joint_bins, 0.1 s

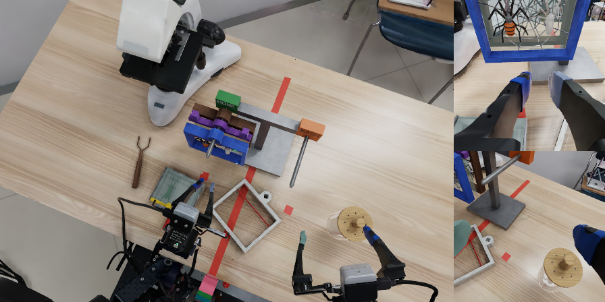R joints -42 30 13 116 17 22 9, 245 -168 227, 85 42 -32, 48 -87 12, 99. L joints 16 -3 23 69 -10 22 -40, 259 81 114, 99 -3 -10, -3 -100 0, 18. Camera 160 -3 820, 25 10 -96, 38 -93 0

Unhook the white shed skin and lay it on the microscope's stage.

128 128 128 128 128 128 128 253 119 131 128 119 128 128 125 43
